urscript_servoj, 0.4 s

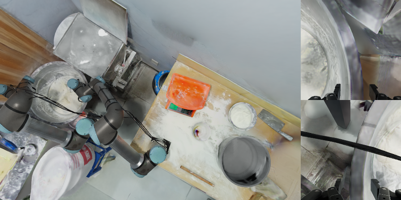R joints 152 -32 69 -127 -90 36, 245 472 -108, 0 0 -100, -44 90 0, 57. L joints 166 -42 94 -143 -85 50, 4 956 -109, -8 6 -100, -44 89 9, 56. Camera 232 -125 1458, 8 3 -100, 35 -94 0
servoj([2.6508, -0.5662, 1.2113, -2.2103, -1.5727, 0.6219]) # right
rq_move(89) # right
servoj([2.8992, -0.7394, 1.6321, -2.4956, -1.4760, 0.8745]) # left
rq_move(92) # left

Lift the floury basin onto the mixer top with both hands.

servoj([2.6511, -0.5557, 1.2095, -2.2185, -1.5735, 0.6219]) # right
rq_move(90) # right
servoj([2.8993, -0.7300, 1.6319, -2.5052, -1.4761, 0.8749]) # left
rq_move(89) # left
